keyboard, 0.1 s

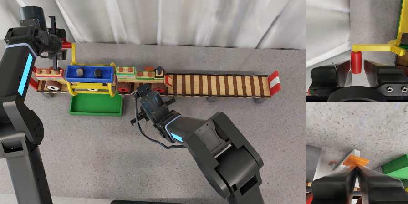R -27 801 266, -28 80 53, -88 0 -48, 0. L -325 695 460, 2 87 49, -4 49 -87, 27. Camera 845, -1 94 33, 100 1 0

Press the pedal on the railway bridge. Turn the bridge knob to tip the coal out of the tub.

R> f1 L> x27
